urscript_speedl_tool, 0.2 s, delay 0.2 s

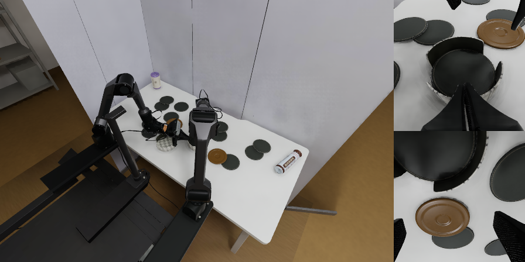R 70 809 675, 18 97 -17, 65 1 76, 99. L -51 842 709, 87 50 -2, -2 0 -100, 0. Camera 890, 0 74 67, 100 0 0

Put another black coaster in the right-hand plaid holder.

speedl(in_tool([-0.103, 0.102, 0.024, 0.11, 0.19, 0.66]), a=5) # right
rq_move(0) # right
speedl(in_tool([0.000, 0.000, 0.000, 0.00, 0.00, 0.00]), a=5) # left
rq_move(255) # left
